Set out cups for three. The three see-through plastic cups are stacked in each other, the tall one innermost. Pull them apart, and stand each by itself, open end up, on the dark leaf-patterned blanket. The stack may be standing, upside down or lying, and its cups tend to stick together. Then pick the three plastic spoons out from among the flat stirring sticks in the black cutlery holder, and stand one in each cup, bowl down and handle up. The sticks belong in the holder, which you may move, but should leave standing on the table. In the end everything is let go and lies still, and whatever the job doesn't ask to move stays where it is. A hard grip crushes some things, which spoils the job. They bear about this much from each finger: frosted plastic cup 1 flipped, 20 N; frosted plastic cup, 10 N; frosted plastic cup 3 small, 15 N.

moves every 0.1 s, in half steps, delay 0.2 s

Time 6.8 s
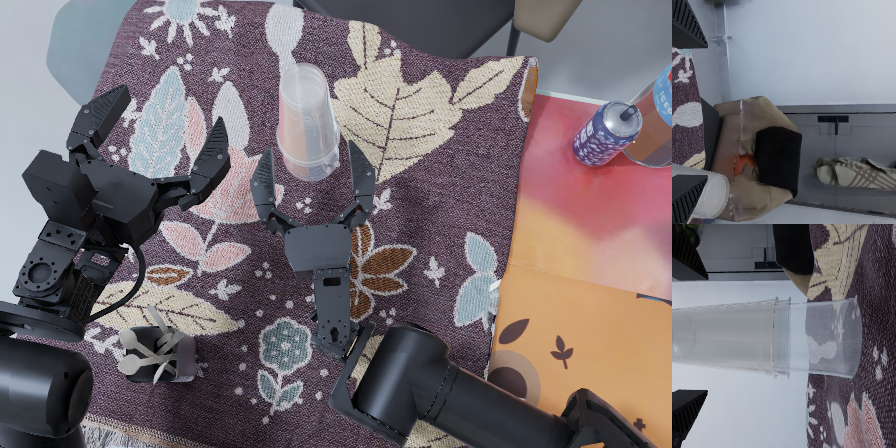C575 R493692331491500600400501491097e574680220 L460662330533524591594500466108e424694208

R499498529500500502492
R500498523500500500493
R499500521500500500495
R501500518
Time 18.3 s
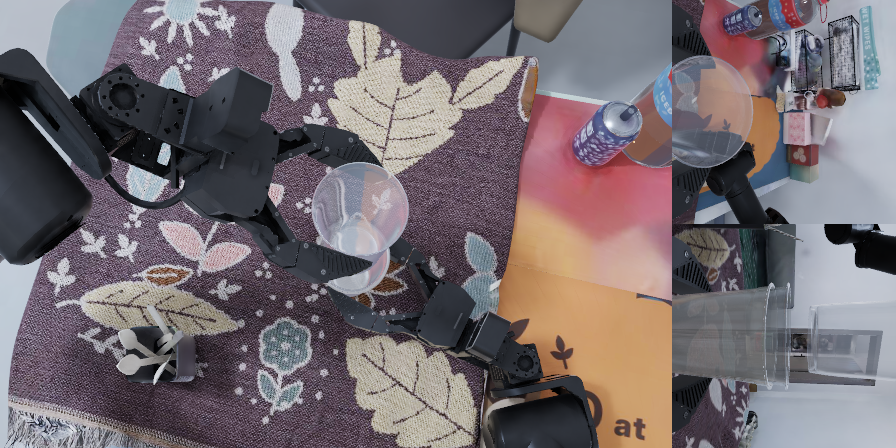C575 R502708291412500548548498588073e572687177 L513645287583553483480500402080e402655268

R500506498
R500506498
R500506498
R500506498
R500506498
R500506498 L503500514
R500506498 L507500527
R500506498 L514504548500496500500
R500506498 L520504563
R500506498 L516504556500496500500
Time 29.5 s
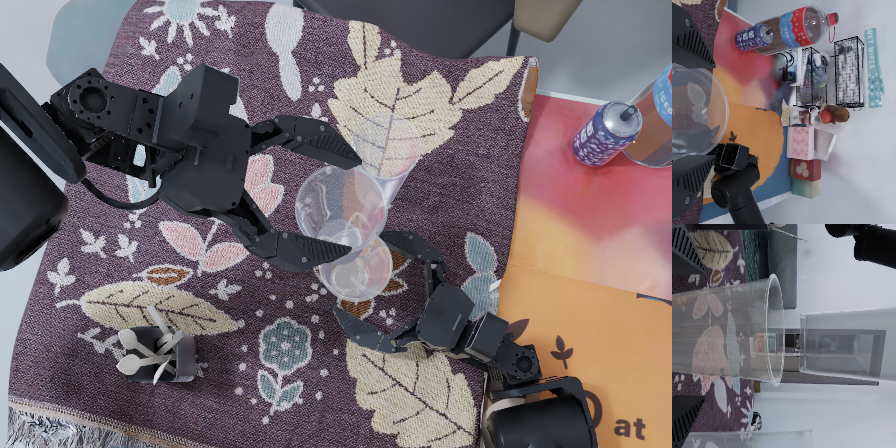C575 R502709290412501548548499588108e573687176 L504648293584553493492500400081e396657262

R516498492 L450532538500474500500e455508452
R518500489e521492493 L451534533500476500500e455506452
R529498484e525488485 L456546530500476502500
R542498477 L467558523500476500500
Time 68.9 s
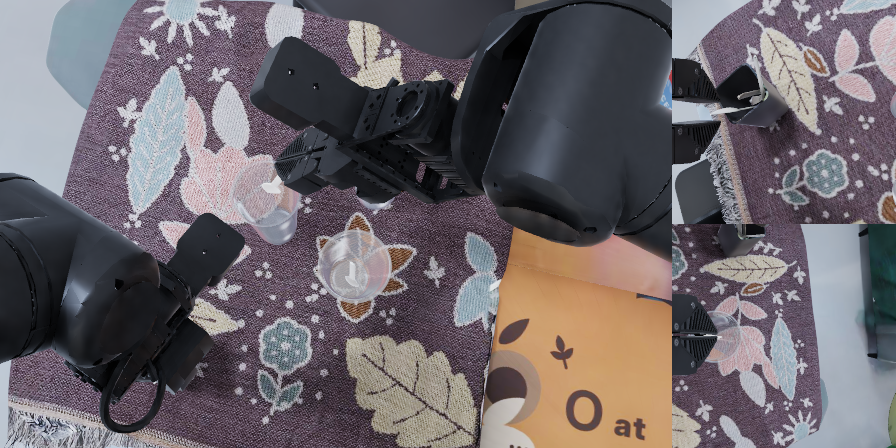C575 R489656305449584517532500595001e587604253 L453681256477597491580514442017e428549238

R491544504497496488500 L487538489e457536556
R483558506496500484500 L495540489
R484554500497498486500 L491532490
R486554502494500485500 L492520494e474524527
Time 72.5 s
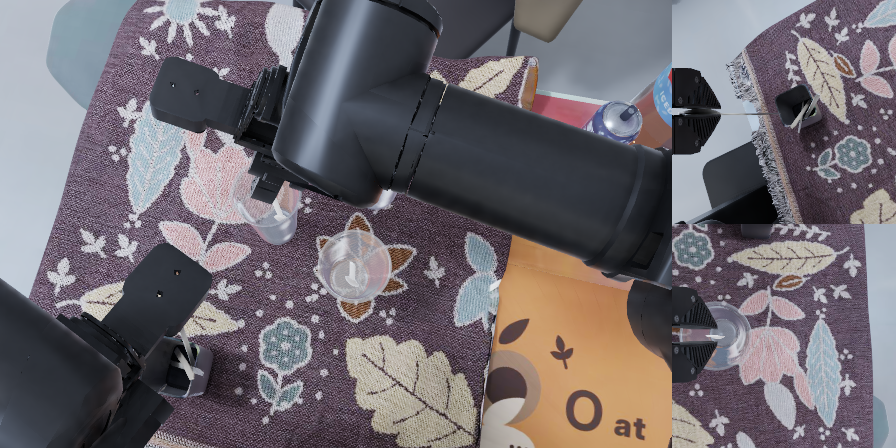C575 R481676308474596507526500597012e559596260 L452652242477597489580513442005e433544199

L499496502
hold
hold
hold
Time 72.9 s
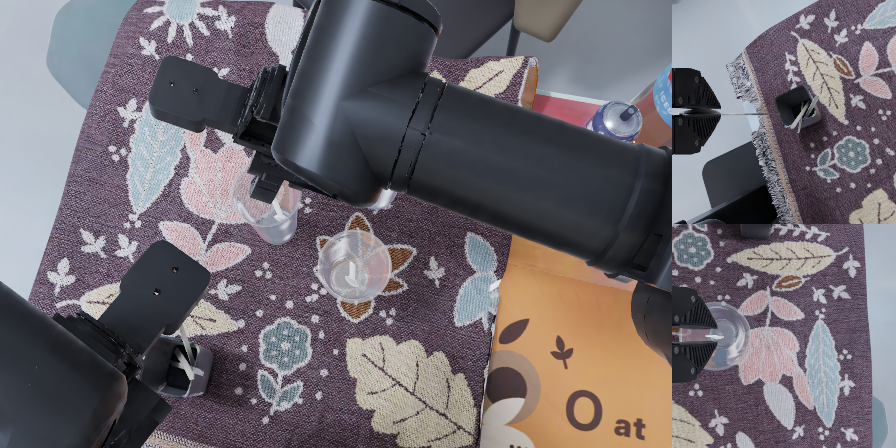C575 R481676308474596507526500597012e559595260 L452651242476597489581513442005e434545198

hold
hold
hold
hold
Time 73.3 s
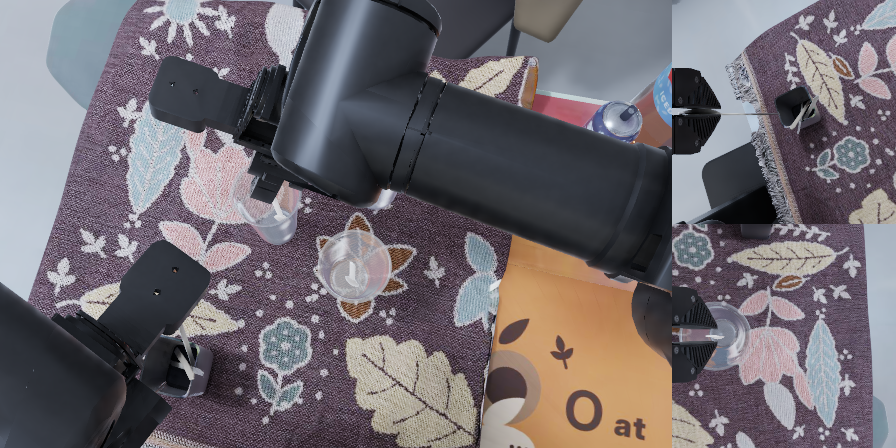C575 R481676308474596507526500597012e560595260 L452651242476597490580514442005e433545198

R508498498500502506500 L501494506501502496496
R516494498501502510500 L503488512502506491496
R539488498499504521500 L513478526501510481496
R550484493499504529500 L520472536501512473496
R564482492499506535506 L532476545500512467496
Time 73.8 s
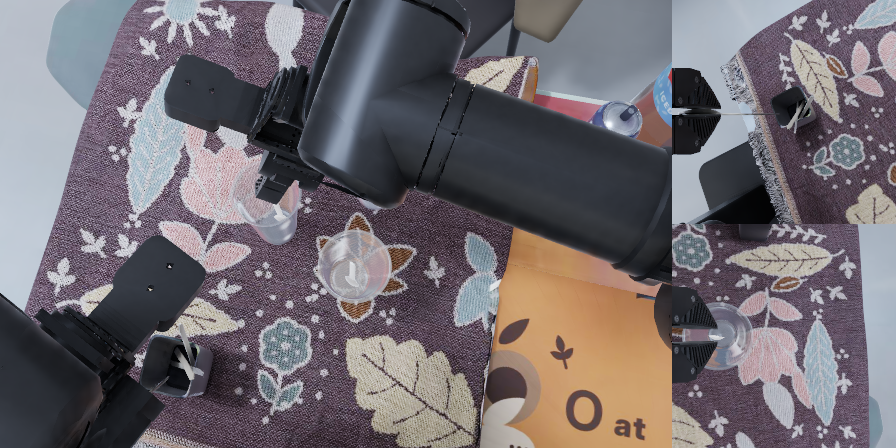C575 R483674308467594507526502596012e569597257 L453648245482598492578509438005e426545200

R565478490498506540506 L541484547499514465496e423516546
R570480490498508540508 L548492550501516463496e428522551
R570480490497508538505 L548498552501516463496
R569480489497506538506 L550500551501516463496
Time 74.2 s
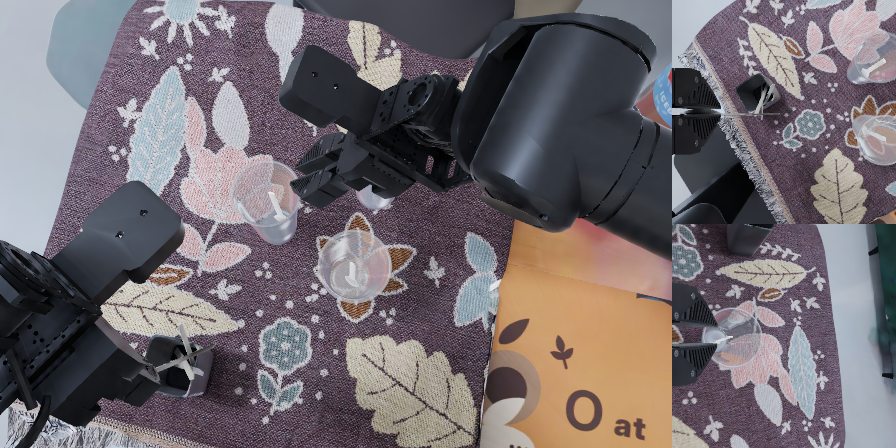C575 R496669306442581508529511595018e593604248 L460644255505600494571492430005e409549210

R572480492499508537500e585562414 L552500549501518463496
R572482492499508537505e573562413 L552502549501518463496
R568482491498508540500 L550504549499516463496
R570482492497508538506 L550506549499516465496
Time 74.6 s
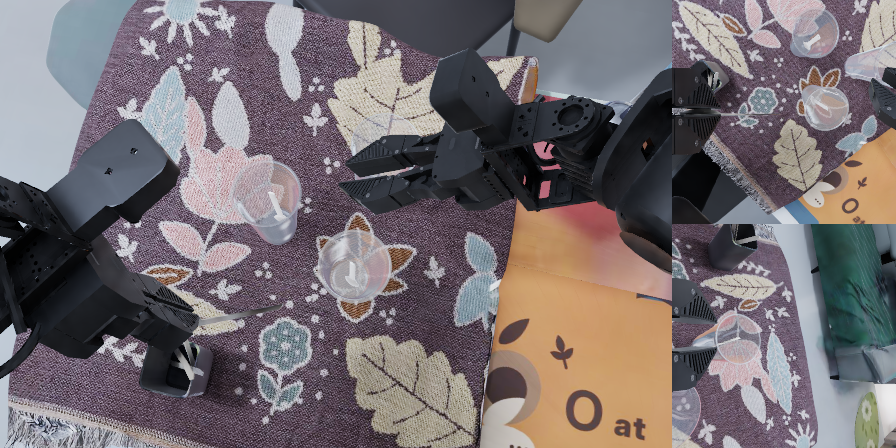C575 R507665304425565509528519594023e610613234 L469644265528596494559478422005e396556222

R572484492497508538500 L550508551499518465496
R570480492497508538506 L548508552499518463496
R570480492495508538500 L548510550499516463496
R570476492497508538505 L548510550501516463496
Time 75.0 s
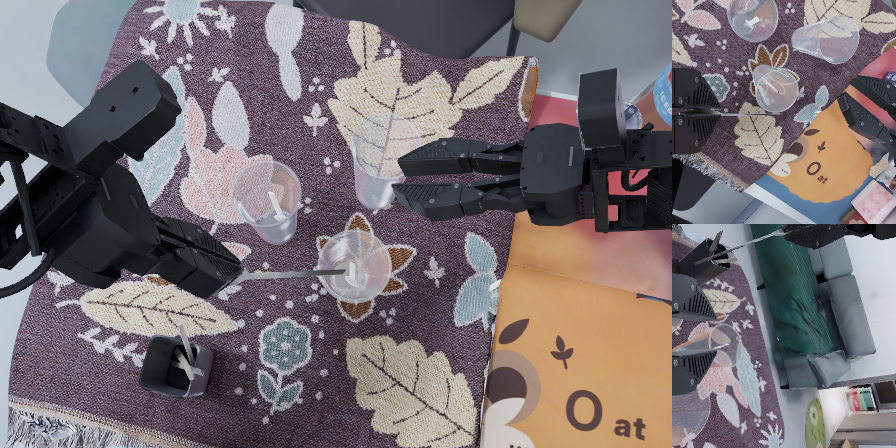C575 R520659302409541512524527593029e619621218 L479645277550586490541466415005e386569236

R571478494497510538500 L548508550499518463496
R570480492495508536506 L546510550499516465496
R568480491495508536500 L544512553499516465496
R557484496498508532505 L541510549499516465496
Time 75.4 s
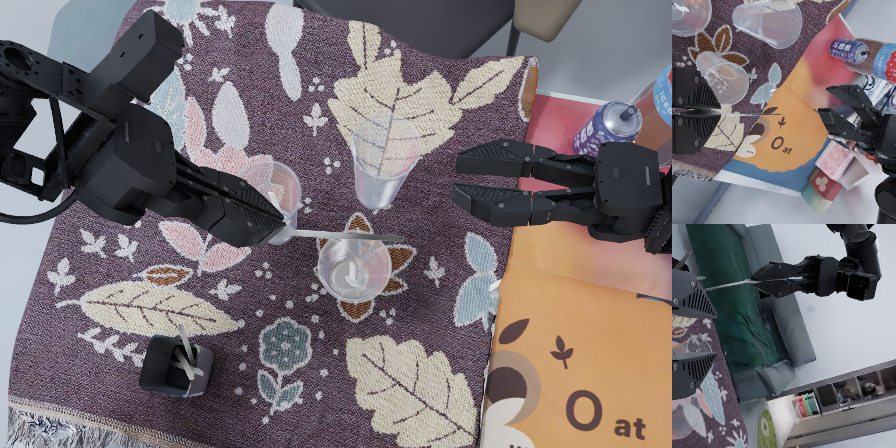C575 R535651300402510516518536592035e623625207 L490646289571568483517459410005e383582249

R542494495497504521500 L537512546499514471496
R528496495497502513500 L527510532499510480496
R516498500498502507500 L521510528500508484496
R508502500 L520506524500508485496
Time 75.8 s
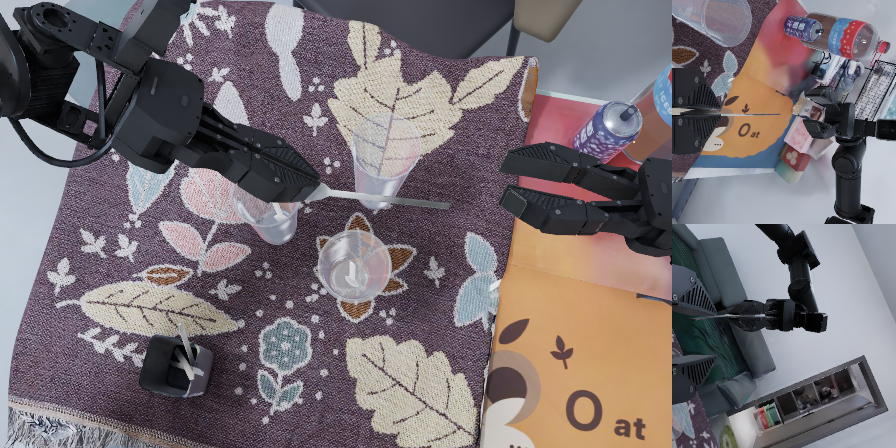C575 R543647299402494518514540591039e623626204 L496647297581553476500458409005e386589258

R506502499500502502500 L518508520499506488496
R504500499 L514506515499506490496
R503502497 L511506512500504492496
L508504508500502494496
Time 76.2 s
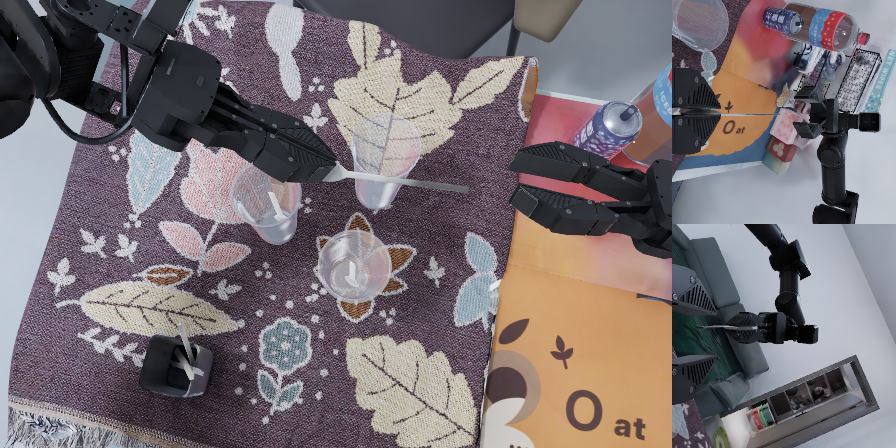C575 R545647299402491520514540591040e623627203 L500648302585544472491458410005e390592264

L508502508500504494496
L510502508500504494496
L511504510500504494496
L508504508500504494496
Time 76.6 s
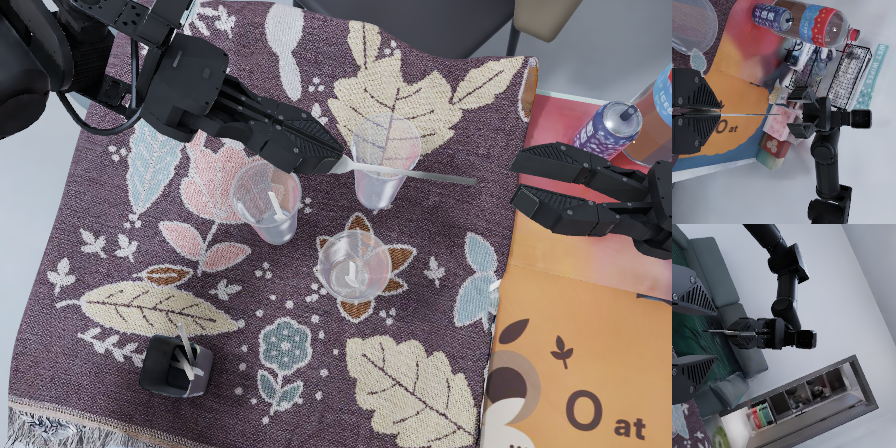C575 R545647299402491520515540590040e623626203 L502648304587540470487459410005e392595266

L505504503
hold
hold
hold
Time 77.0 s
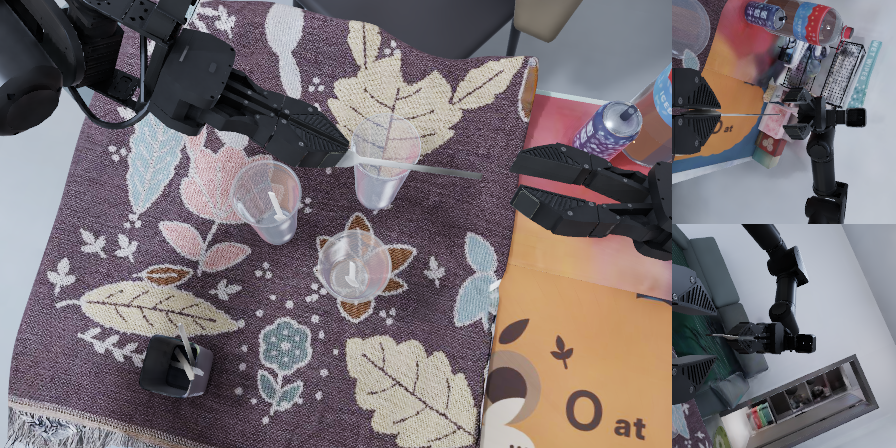C575 R545647299402491520515540590040e623627203 L503649306587537469485460410005e393596268

R490500502499500502500
R480500503
R460500506500502502486
R448500507502502501486
R450500505500500502489
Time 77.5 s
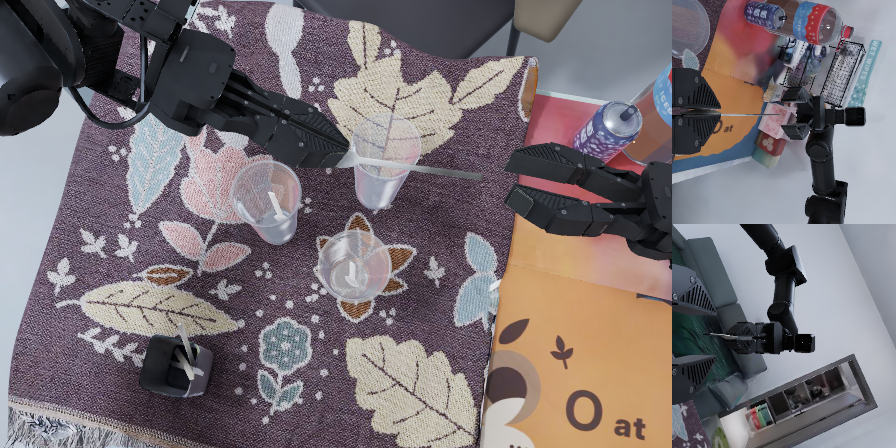C575 R542647300403490521515540590037e623627204 L503649306587537469484460410005e393596268

R460502504500500500495
R476502502
R485502500
R494502501500500500475
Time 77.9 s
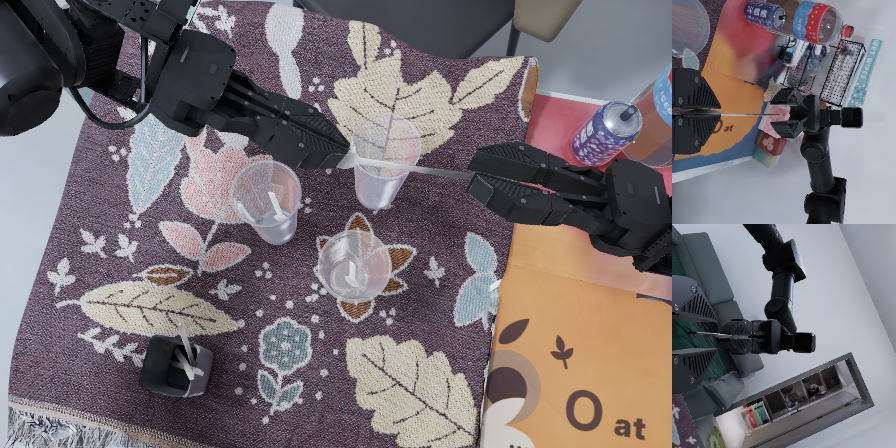C575 R534647301403489521515540590026e622628206 L503649306587537469484460410005e393596268

R494502501500500500475
R496502501500500498483
R496502501
R496502501 L500498500500500500514
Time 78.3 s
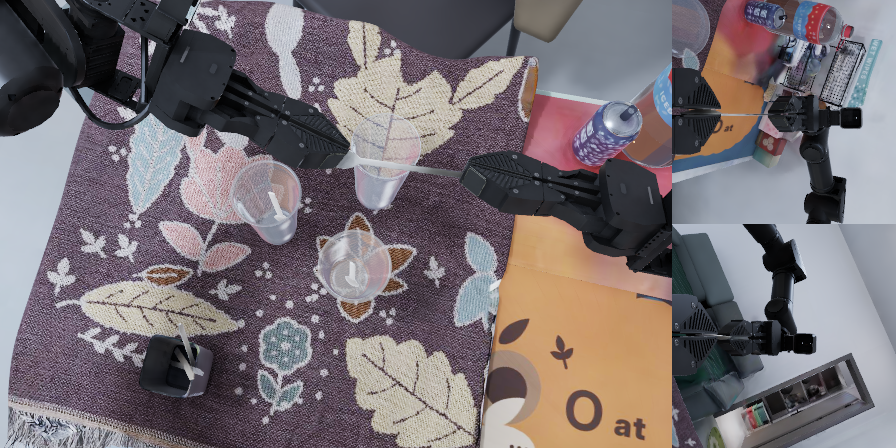C575 R533647301403489521515540590002e622628206 L503649306587537469484460410005e393596268

R496502501 L498498500500500500514
R504502501 L488500503500500500511
R514500498 L479500505500500500505
R520498499501500496500 L453498512500498500513
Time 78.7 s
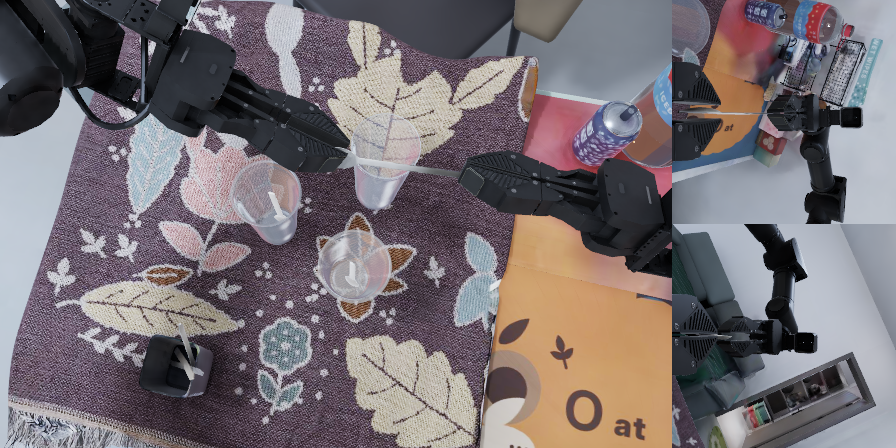C575 R533647301403490521516541590001e622628206 L503649305587537468484460410016e392596268

R525498502501502489500 L434496515500498500513
R519494503502502491500 L448496515500498500509
R510492508500502485500 L450492515500498500540
R502496510500502477500 L437488514500498502540
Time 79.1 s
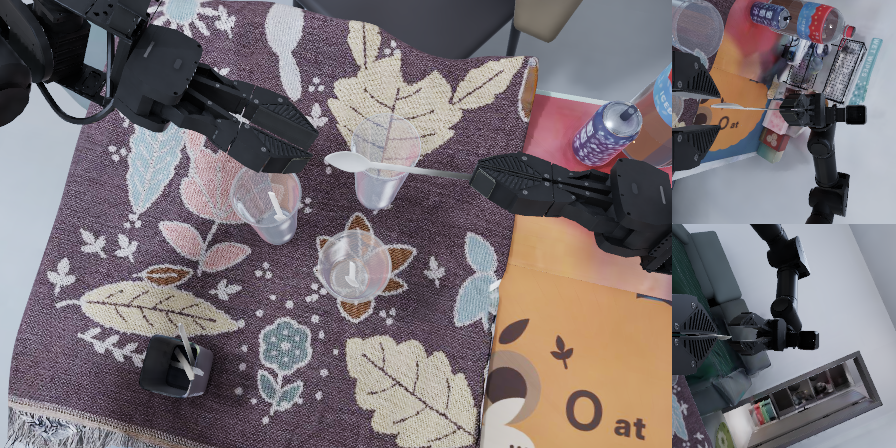C575 R536647301403494521517540590001e623627205 L494648307587537468483460410027e389597265

R501488510502502477500 L434488517500496502540
R497488511503502470500 L448488513500498500540
R493488514503502464500 L455490511500498500540
R490480517505504462500 L471496509500498500529
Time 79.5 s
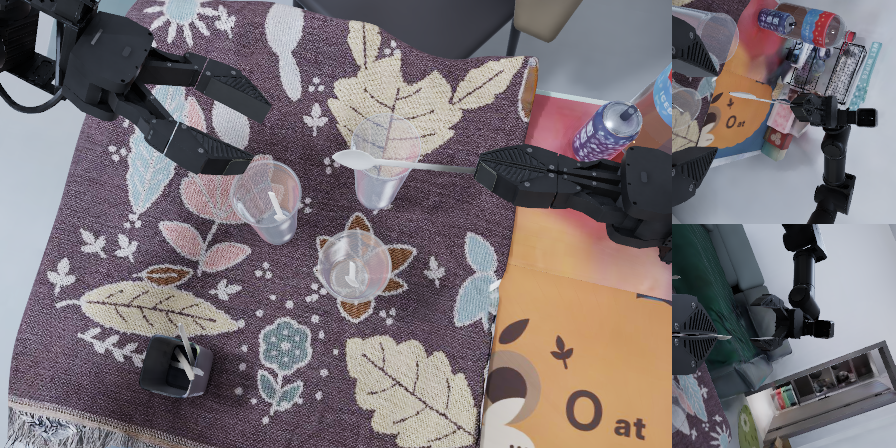C575 R536648302403509523525537589001e623623204 L483646308587537468483460410072e385597262

R488480518504504460500 L489498507500498500516
R485480514502500460500 L497502503500498500505
R486480516503500462500
R486480518505502462500e485480545
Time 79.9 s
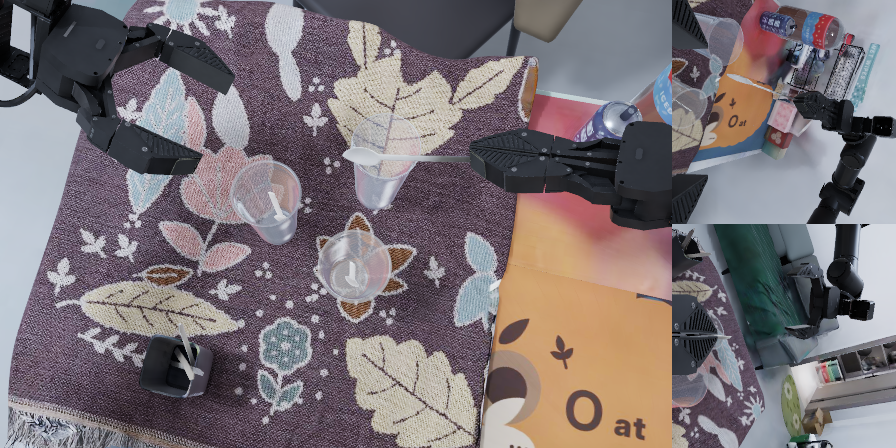C575 R535647305410537525537529589001e623618208 L479645309587537468484460410108e383598260

R487482516504502460500e480478552
R485480514503502464500
R487484514503500470500
R491486513502500477500
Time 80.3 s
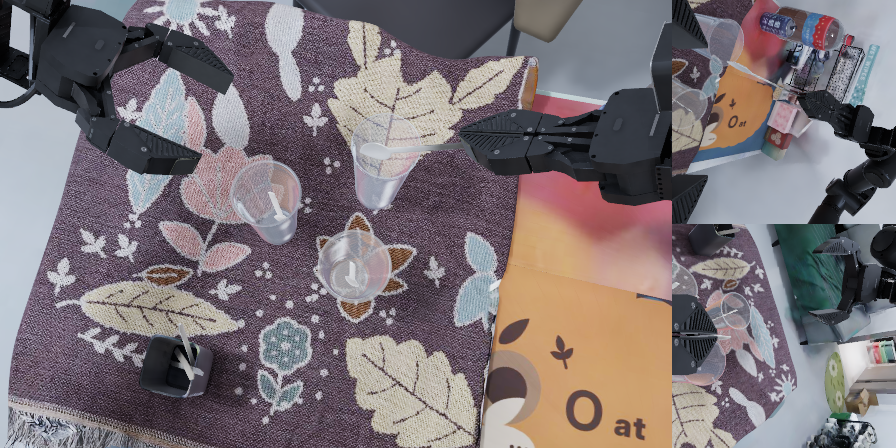C575 R533645309427563527546515588001e619612218 L479645309587537468484460410108e383598260

R493488514502502477500
R493490512501502473500
R492490508503500479500
R494490508502500485500
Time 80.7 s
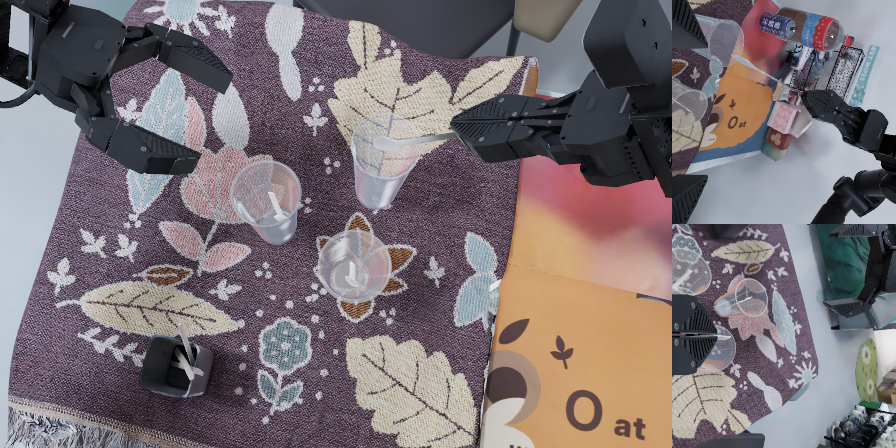C575 R531644311440575528548506587001e614607226 L478645310588537469484460410108e383598260

R500496508501502487500
R497496505500500494500
hold
hold
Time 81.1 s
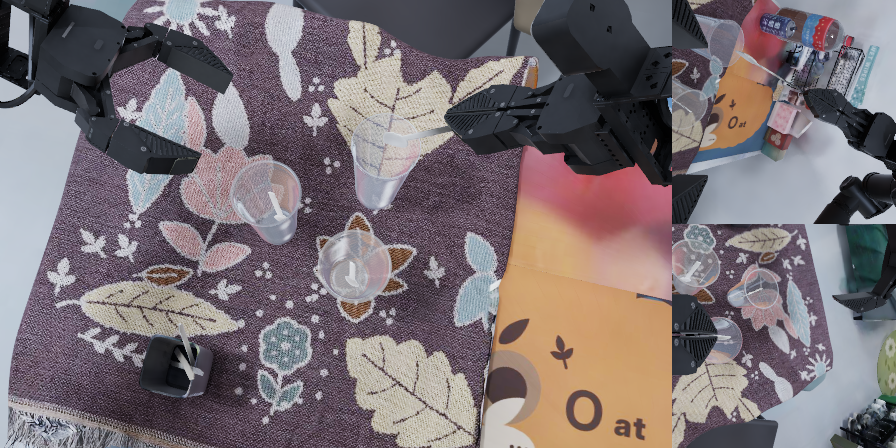C575 R530643312447579529548501587001e611603231 L478645310588537469484460410108e383598260

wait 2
R502510501
R505520503500502498500
R501542506496502491500
R496556509493500487500
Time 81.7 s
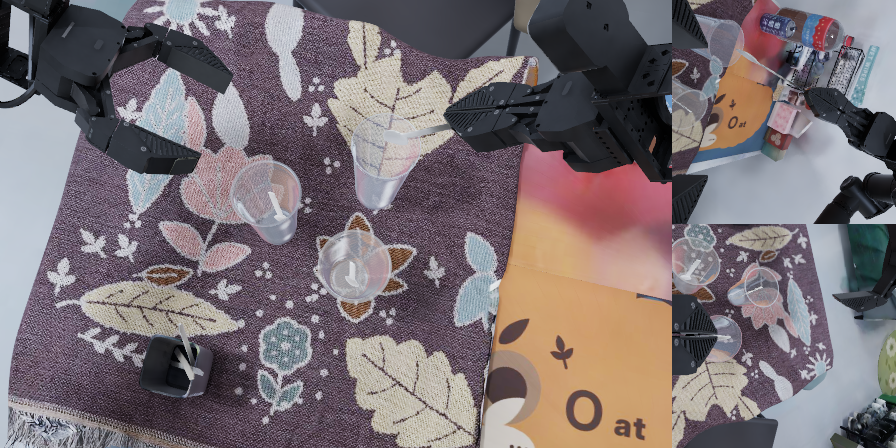C575 R531644313447580529549500587001e610603232 L478645310588537469484460410108e383598260

R483566513489498482500
R475568515488500476500
R467568515487500474500
R467564515486500477500
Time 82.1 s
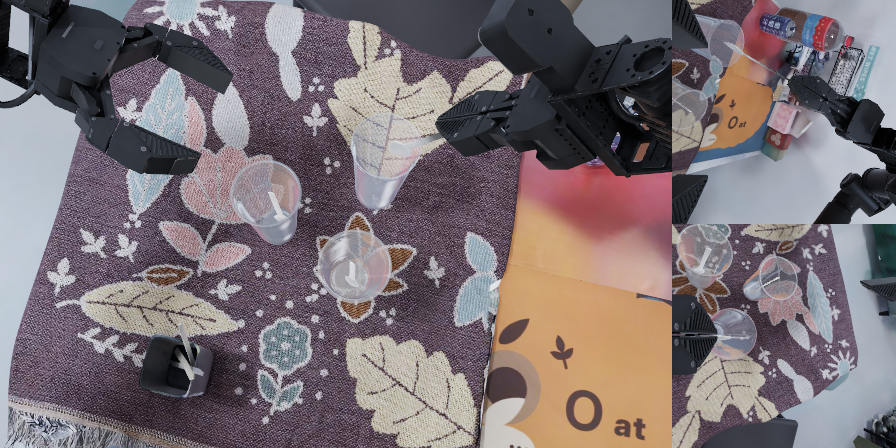C575 R529657315458588524549500587001e604603239 L478645310588537469484460410108e383598260

R478542512490500486500
R478542512492500485500e448476532
R477554516489500480500e431474538
R480544511492498484500
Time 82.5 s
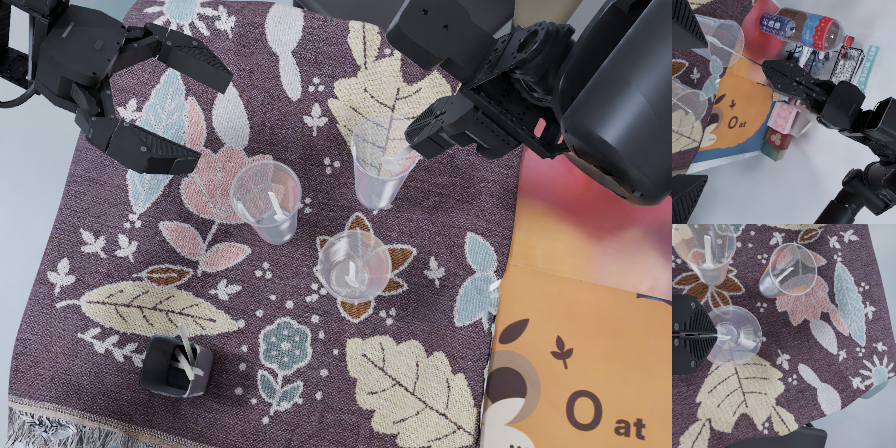C575 R524666318469593518549500587001e593602249 L478645310588537469484460410108e383598260

R482546511492500484500
R481556513489502482500
R477548506490500486500e432490526
R485548506493500489500e447494518
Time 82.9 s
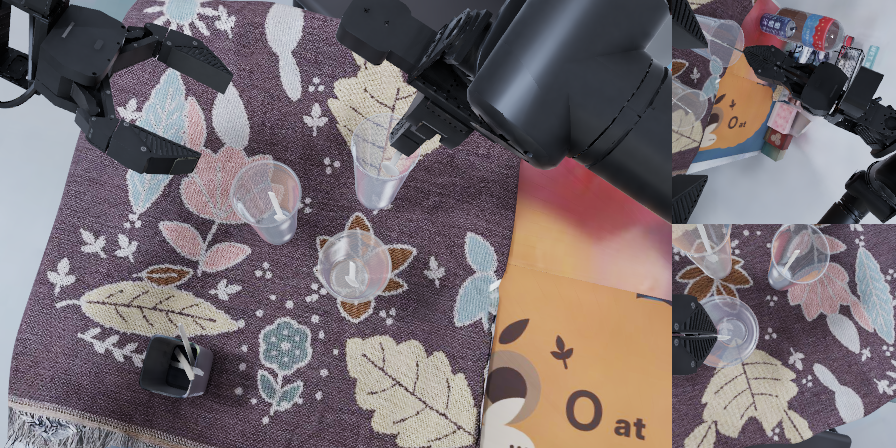C575 R519677321482598510549500587001e579599255 L478645310588537469484460410108e383598260

R491548513495500487500
R491548504496500491500
R494538500
R500522500
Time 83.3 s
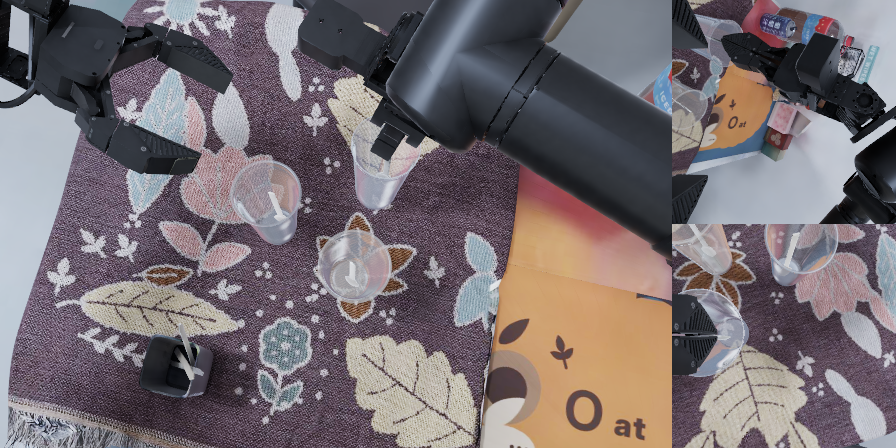C575 R517685322489599507549500587001e569599259 L478645310588537469484460410108e383598260

R500512498
R498504500500500500514
R498502500500500500512e498486499
R498500500500500502509e497484497
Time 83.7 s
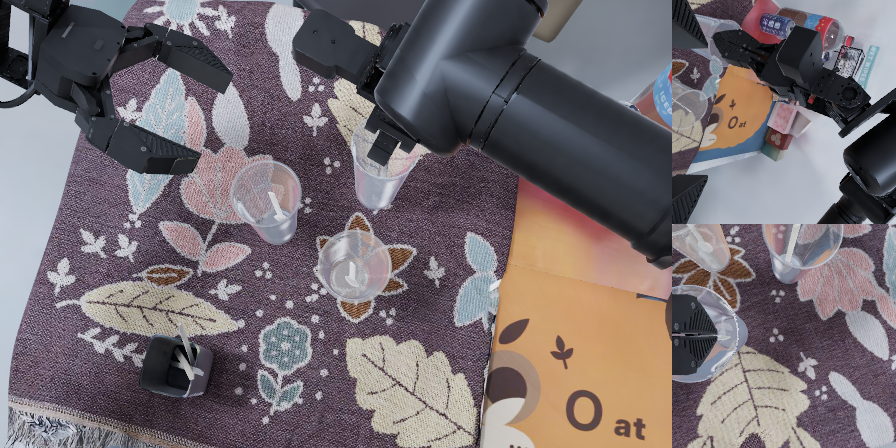C575 R516689322490599506549500587002e567601260 L478645310588537469484460410108e383598260

R505498503
R502488501
R500478500
R501448498
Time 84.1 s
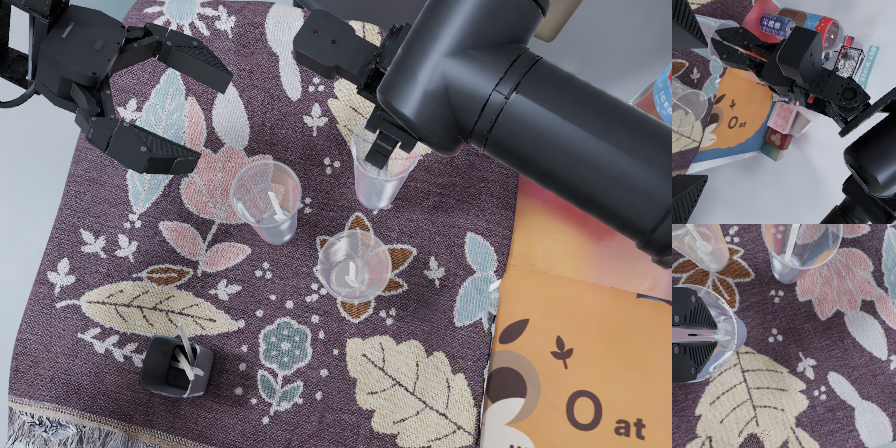C575 R516689322490599507549499587012e567598259 L478645310588537469484460410108e383598260

R501426498
R516410492500500500535
R533408483502500500535
R546422480502500500540
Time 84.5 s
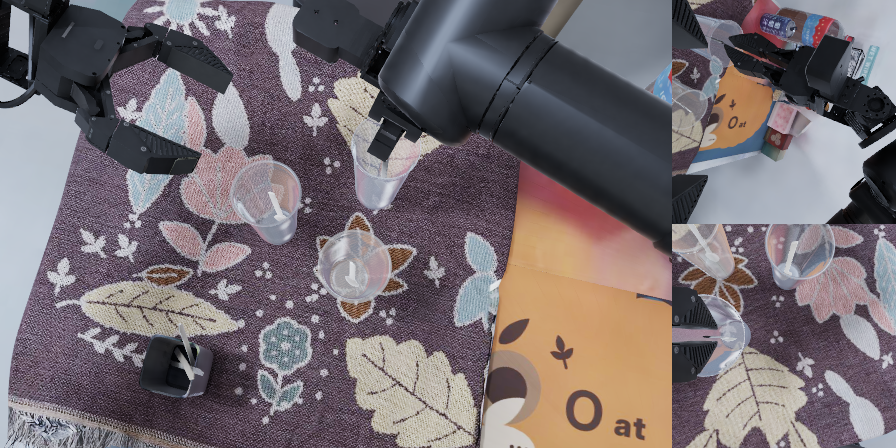C575 R517678321489599505549501587016e568593258 L478645310588537469484460410108e383598260

R549440475500500500540
R537464484502500500540
R523480492502500500540e513468478
R509492496500500500535e501476487
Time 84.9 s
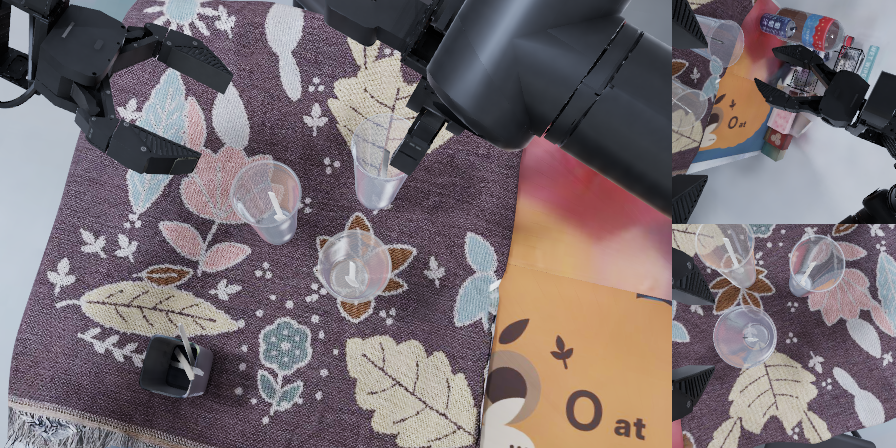C575 R526664317490599506549500587073e574584252 L478645310588537469484460410108e383598260

R508496500501502498523
R500500500500500500512
hold
hold
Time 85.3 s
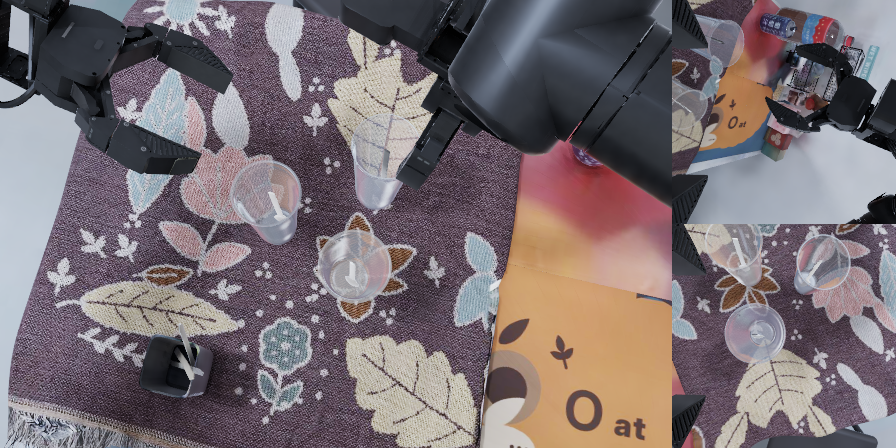C575 R527663316490599506549500587108e575581250 L478645310588537469484460410108e383598260

hold
hold
hold
hold
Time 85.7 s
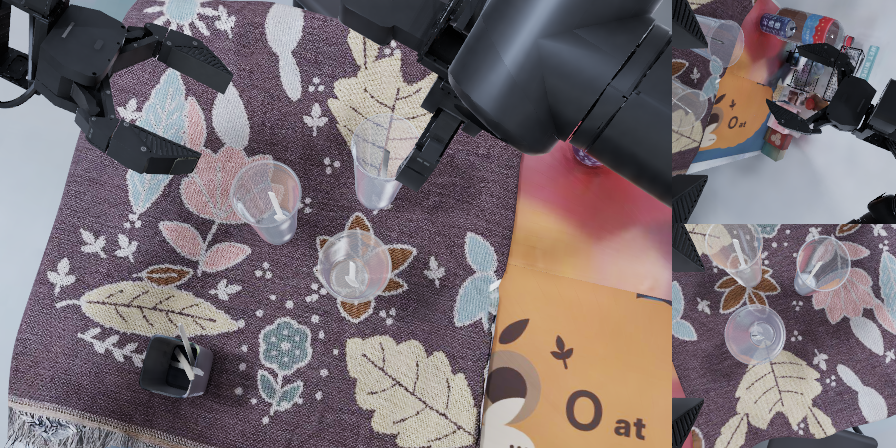C575 R527663316490599506549500587108e575581250 L478645310588537469484460410108e383598260

hold
hold
hold
hold
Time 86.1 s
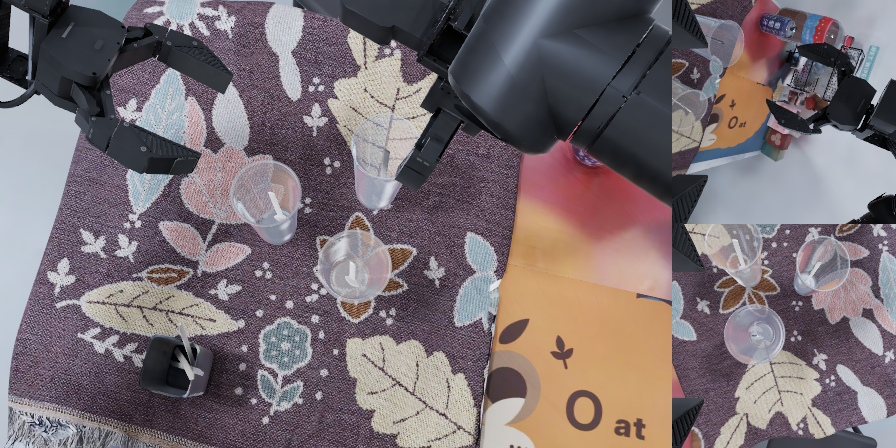C575 R527663316490599506549500587108e575581250 L478645310588537469484460410108e383598260

hold
hold
hold
hold
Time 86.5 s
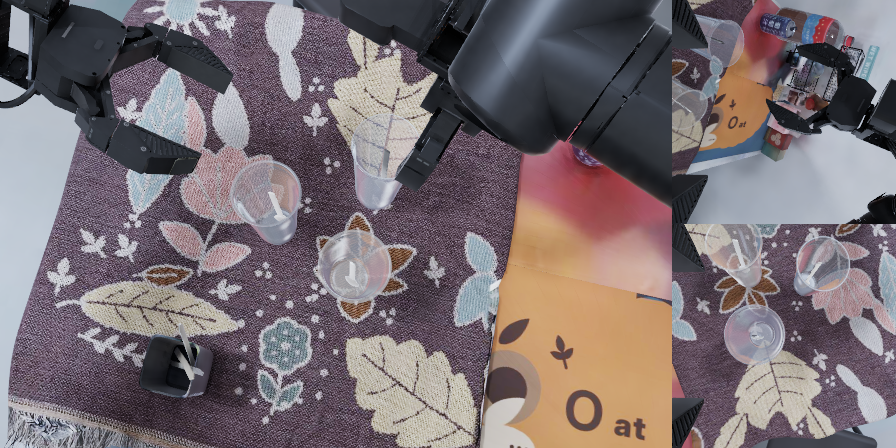C575 R527663316490599506549500587108e575581250 L478645310588537469484460410108e383598260

done
